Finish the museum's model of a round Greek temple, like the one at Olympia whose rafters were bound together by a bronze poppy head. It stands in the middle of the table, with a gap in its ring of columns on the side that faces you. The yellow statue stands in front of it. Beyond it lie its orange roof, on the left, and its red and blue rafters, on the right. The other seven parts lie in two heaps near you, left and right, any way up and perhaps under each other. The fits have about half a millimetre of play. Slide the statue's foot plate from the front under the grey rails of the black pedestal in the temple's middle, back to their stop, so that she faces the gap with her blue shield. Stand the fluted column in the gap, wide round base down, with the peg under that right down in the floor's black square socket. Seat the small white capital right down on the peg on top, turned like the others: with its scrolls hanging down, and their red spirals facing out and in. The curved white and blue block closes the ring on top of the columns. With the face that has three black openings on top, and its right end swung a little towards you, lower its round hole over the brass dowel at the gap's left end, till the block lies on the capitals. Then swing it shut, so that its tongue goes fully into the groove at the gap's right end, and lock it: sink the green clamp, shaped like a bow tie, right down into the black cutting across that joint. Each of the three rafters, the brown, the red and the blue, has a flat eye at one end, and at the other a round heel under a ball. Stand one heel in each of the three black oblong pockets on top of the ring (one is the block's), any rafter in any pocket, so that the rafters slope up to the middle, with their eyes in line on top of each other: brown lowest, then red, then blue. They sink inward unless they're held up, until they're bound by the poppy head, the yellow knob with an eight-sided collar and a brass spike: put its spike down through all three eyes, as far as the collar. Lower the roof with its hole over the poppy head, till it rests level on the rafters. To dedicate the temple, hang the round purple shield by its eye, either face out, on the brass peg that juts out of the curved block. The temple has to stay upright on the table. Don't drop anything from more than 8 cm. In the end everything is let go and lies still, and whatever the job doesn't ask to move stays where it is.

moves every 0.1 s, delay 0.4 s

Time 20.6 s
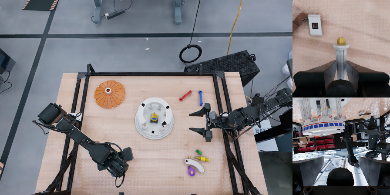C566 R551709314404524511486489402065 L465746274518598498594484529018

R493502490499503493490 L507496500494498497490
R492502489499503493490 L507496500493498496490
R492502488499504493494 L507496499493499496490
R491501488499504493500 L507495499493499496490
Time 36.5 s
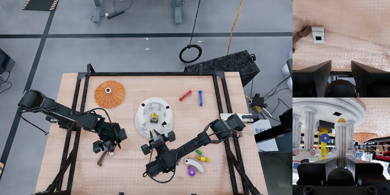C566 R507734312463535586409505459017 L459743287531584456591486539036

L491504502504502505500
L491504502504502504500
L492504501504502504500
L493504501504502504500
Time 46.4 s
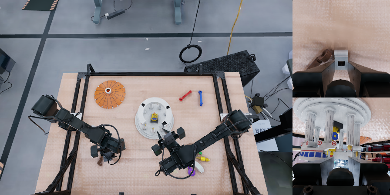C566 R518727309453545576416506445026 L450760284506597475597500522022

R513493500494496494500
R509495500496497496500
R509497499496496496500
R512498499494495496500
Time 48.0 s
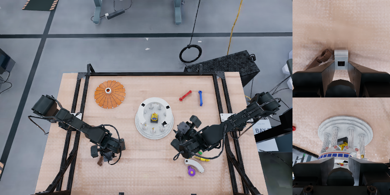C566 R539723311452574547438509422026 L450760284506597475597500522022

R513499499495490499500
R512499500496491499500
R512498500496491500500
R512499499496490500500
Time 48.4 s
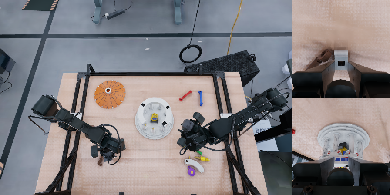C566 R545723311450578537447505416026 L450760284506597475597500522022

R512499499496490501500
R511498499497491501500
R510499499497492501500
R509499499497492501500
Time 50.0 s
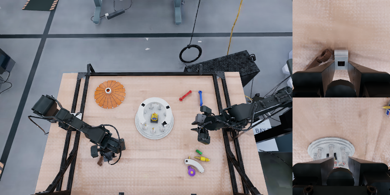C566 R559725312442581507479494402026 L450760284506597475597500522022

R504499498499495501500
R504500499499496502500
R504499500499496502500
R503499499499497501500
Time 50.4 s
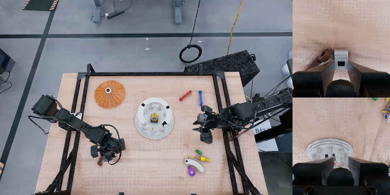C566 R561726312442581503484492402026 L450760284506597475597500522022

R501497498
R500498498
R499498499
R499498499
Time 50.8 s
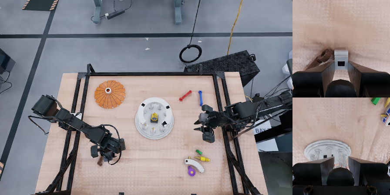C566 R563726312441581499489491401026 L450760284506597475597500522022

R499498499
hold
hold
hold
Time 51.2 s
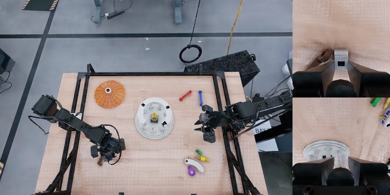C566 R563726312440580499489491401026 L450760284506597475597500522022

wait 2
R501502495498501498505 L500494500
R502504490497503496505 L500488500
R502506487496504495500 L501484499
R503507487496504494500 L503483499
R503506487496504494500 L502483500
R501504491498503496500 L502488500
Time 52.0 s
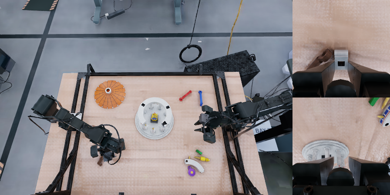C566 R563726310442581498488489401030 L449758284505597476597501522022

R501504492499503496507 L505490501500497500490
R502505490499503495507 L509489502500495499490
R503505488498504495500 L511488503500494499490
R502505488498504495500 L511488504500495500490
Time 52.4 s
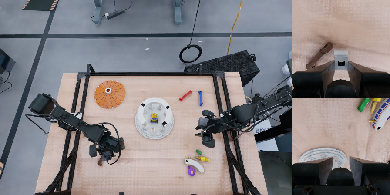C566 R564728305448585497481485403030 L450753284505597476597500523022

R502506489498504495500 L511488504500495500490
R502506488498504495500 L510488504500495500490
R502504492499503496500 L508491502500496499490
R502504491499503496506 L509493502500495499490
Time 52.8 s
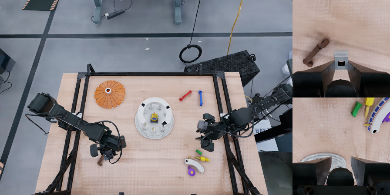C566 R565730301453588497476485404037 L453749285507597476596500529022

R502505489500504496506 L511495504500494500490
R503506486500505495500 L513494504500494500490
R503506487500505495500 L513494504500494500490
R502506487499505496500 L513494504500493500490
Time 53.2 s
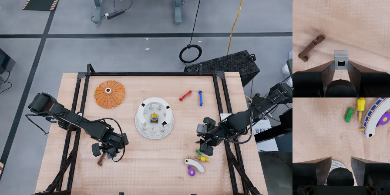C566 R565732297458591498471484405039 L456746287509597477594500535022

R502506487500505496500 L513495505500493500490
R502504492500504497500 L508496503500496499490
R501504491501503497500 L508497503500496500490
R502505490501504497500 L510496503500495500490
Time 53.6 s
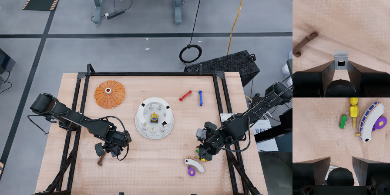C566 R566734291464593500464486408042 L461744288510597478590500544022

R503506487501505496500 L512495505500494500490
R503506487501506496500 L512495504500494500490
R502506487502505496500 L512495504500494500490
R502506487502505497500 L512495504500493499490
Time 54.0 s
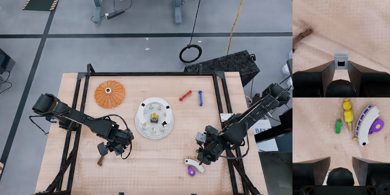C566 R567736287468595502459488410042 L465743290511597479586500550022

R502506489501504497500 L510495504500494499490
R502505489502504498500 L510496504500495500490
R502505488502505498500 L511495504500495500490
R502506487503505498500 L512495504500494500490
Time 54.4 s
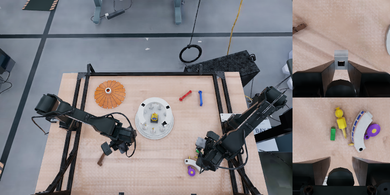C566 R568739282473596506452492413042 L469741292513597481582500557022

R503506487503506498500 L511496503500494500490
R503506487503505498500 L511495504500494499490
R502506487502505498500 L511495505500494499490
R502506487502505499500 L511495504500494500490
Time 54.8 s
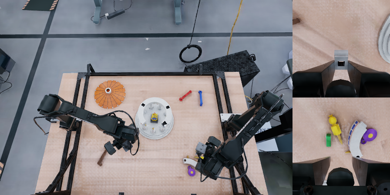C566 R568741277477597510446496416042 L473740294514597482577500564022

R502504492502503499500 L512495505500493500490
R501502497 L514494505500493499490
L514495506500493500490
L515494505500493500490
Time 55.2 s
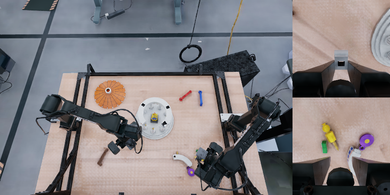C566 R569743272480597515440500420042 L478739295516597483572500570022

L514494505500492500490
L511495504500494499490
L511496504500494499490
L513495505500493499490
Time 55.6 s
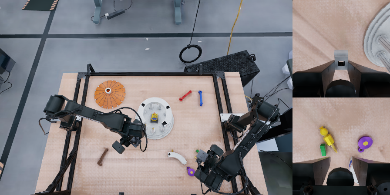C566 R570744271480597516439501421042 L483737297517597485565500576022

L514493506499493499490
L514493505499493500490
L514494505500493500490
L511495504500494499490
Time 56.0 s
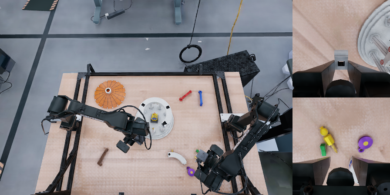C566 R570744271480597516439501421042 L488736299519597487557499582022

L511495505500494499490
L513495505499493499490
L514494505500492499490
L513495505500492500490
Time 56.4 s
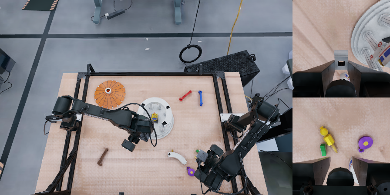C566 R570744271480597517439501421042 L492734301520597489549500587022

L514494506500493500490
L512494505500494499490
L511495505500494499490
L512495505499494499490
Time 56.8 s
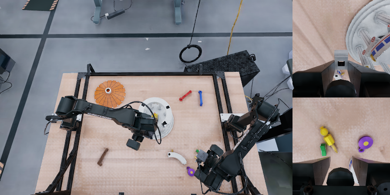C566 R570744271480597517439501421042 L497732303522597491540499592022

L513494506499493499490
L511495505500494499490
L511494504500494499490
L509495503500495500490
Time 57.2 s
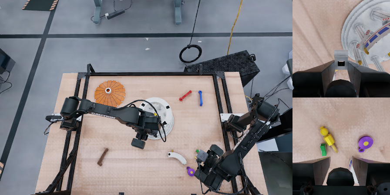C566 R570744271480597517439501421042 L502731305523597493532500595022

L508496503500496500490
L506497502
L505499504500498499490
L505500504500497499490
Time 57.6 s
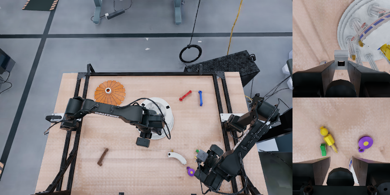C566 R570744271480597517439501421042 L506729307524597494524500597022

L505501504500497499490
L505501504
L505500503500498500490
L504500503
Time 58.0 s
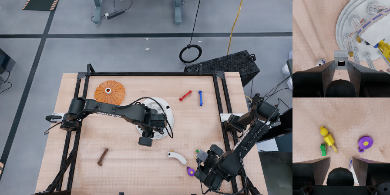C566 R570744271480597517439501421042 L508730308524597495520500598022

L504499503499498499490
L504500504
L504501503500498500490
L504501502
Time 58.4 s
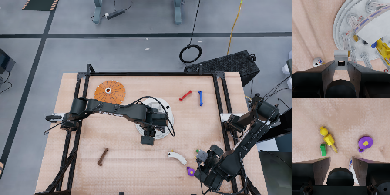C566 R570744271480597517439501421042 L510730309524597496518500598022

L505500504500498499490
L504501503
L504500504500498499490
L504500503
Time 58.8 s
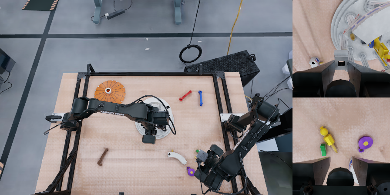C566 R570744271480597517439501421042 L511731311524597496515500599022

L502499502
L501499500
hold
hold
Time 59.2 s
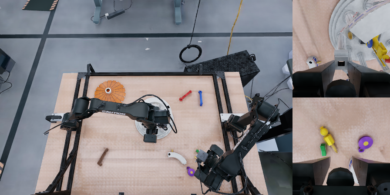C566 R570744271480597517439501421042 L512732312525597497513500599022

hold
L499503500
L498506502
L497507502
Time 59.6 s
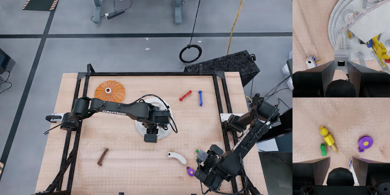C566 R570744271480597517439501421042 L512732312525597497512500599022

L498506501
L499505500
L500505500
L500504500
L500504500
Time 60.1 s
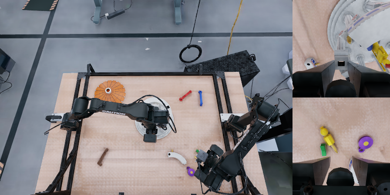C566 R570744271480597517439501421042 L511734313525597497512500599022

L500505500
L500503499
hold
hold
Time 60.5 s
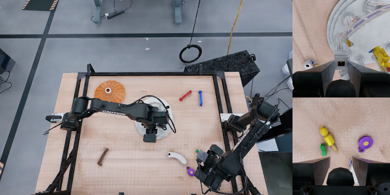C566 R570744271480597517439501421042 L511736313525597497512500599022

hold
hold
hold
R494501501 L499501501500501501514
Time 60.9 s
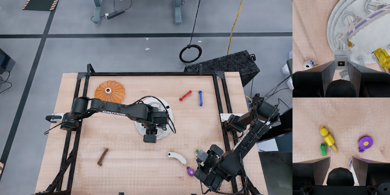C566 R570744271480597517439501421042 L512736313526597497512500599022

R489502502 L500501500500501501511
R486504504500499500500 L501500500500500500509
R486504503 L501498500
R488504503
R488504503500499500500
R487504503
R486505504500498500500
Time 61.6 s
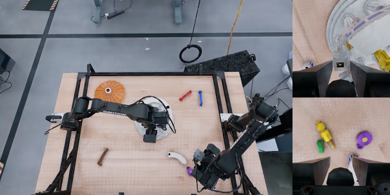C566 R565745272480597516440501420042 L512737313525597497513500599031

R486504504
R486504503
R487504503500499500500
R489504503
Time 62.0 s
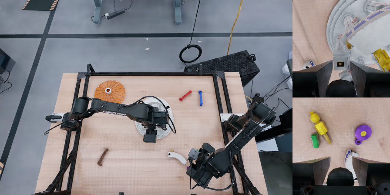C566 R560746274480597516441501420042 L511737313525597497513500599031

R490504502 L499496500
R488506502500499499500 L498492500
R487506503 L497489501
R488507504500498500500 L497489501
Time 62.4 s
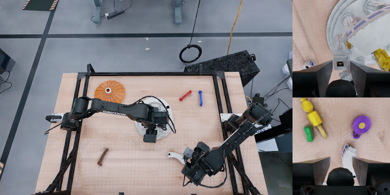C566 R554748275479597516442501419042 L511737313525597497513500599031

R487506504 L497489500
R488506503 L497491500
R493506502 L494491500500500499500
R497506501 L491490500
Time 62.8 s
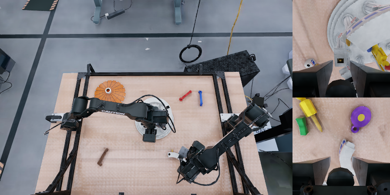C566 R549750276480597515443501418042 L511733313525597497513500599031

R499507501 L489490500500499498500
R499507502 L489491500
R498507501 L488491500499500498500
R499507501 L489490501
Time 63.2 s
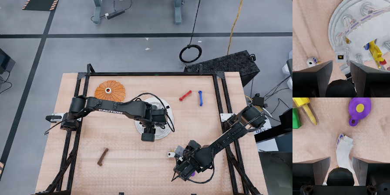C566 R546752277479597515443500418042 L508729313526597497513500599031

R499506501 L491492501
R499506501 L490494500500499498500
R499506501 L488495500
R499506501 L486496501499499498500
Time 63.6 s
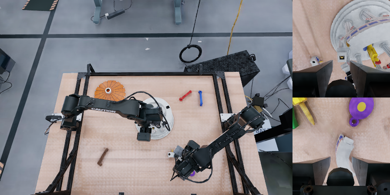C566 R545754278479597515443500418042 L504725313529596496512500599031

R500506501 L486495501499500497500
R500506501 L486495501
R500506501 L486495500499500498500
R500506501 L486495500499499498500
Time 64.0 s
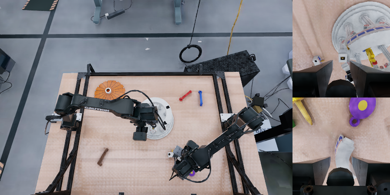C566 R545756278479597515443500418042 L499722313531595496512500599031

R500505501 L489497500
R500503501 L489499500499499498500
L487501501499500497500
L485502500499500497500
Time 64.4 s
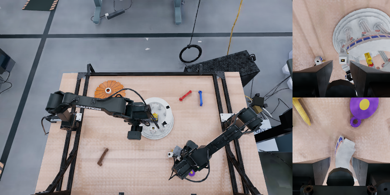C566 R545758278479597515443500418042 L494720313534594495512501599031

L485501500499500498500
L485501500499499498500
L486502500499499497500
L486501500499500497500
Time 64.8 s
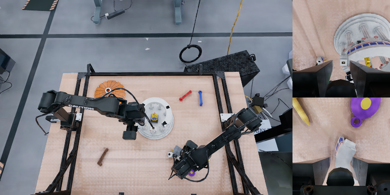C566 R544759278479597515443500418042 L489720313538592494511501599031

L489501500
R500500500501499500460 L488502500500500498500
R499500500501499500460 L487503500500499498500
R500500499500499500471 L486503500499499497500
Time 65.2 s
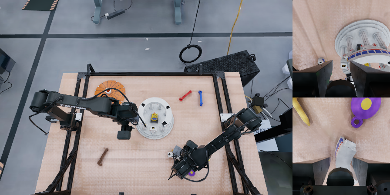C566 R545759279479597515443501418042 L483720313541591494510502599031

R500500501500500500473 L485503501
R500500500500500500473 L485504501499500498500
R500500500500500500473 L485503500499500497500
L486503500499499497500
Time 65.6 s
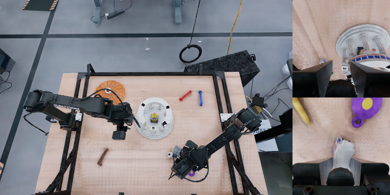C566 R544759279479597515444501417029 L478720313544590493510503599031

L489502500
L489503500499500498500
L486503500
L485504500499500497500
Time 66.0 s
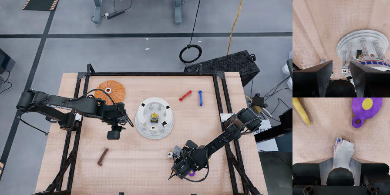C566 R545759279479597515444501417029 L472721313547588492510503599031

L485504501
L486503501499499498500
L486503500499499498500
L486504500499499498500
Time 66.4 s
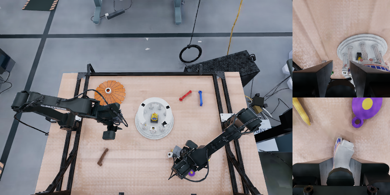C566 R545759279479597515444501417029 L467722313550586492510504599031

L488503500499500498500
L489502500499500498500
L489502501500500498500
L490502500
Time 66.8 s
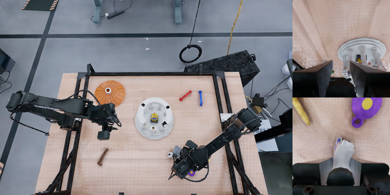C566 R544759279479597515444501417029 L461723313552585491509505599031

L492502500499500498500
L492503500
L493502501
L494501500500499499500
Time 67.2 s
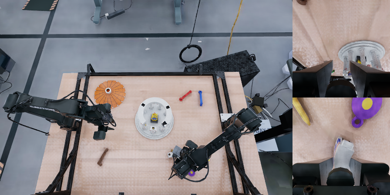C566 R544759279479597515444501417029 L457724313555583490509506599031

L494502501
L494502500
L495502500500500499500
L495501500
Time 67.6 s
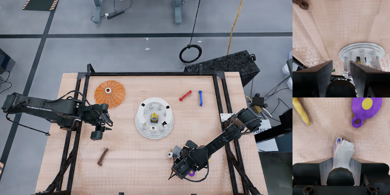C566 R544759279479597515444501417029 L454724313556582489509507599031

L495502501
L495501501499500499500
L495501500
L495501500
